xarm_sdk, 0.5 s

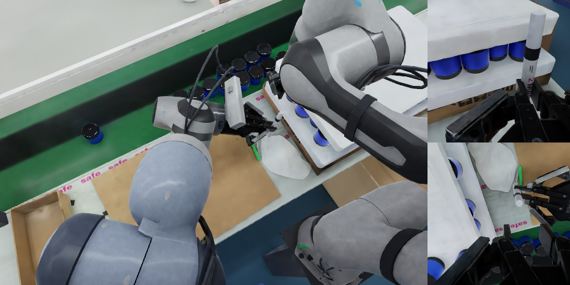R 341 -332 341, 7 -2 -100, 28 96 1, 40. L 337 -313 178, -37 -84 -40, -92 40 1, 13. Camera 74 23 970, 35 -19 -92, -48 -88 0
right.set_servo_cartesian([341.2, -332.0, 340.9, 179.7, 4.4, 163.8])
right.set_gripper_position(385)
left.set_servo_cartesian([336.9, -313.3, 177.7, 178.3, -66.2, -112.1])
left.set_gripper_position(128)

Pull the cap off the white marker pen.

right.set_servo_cartesian([341.0, -328.9, 319.3, 180.1, 0.3, 160.2])
left.set_servo_cartesian([344.7, -321.1, 178.5, 179.3, -69.9, -111.1])
left.set_gripper_position(3)
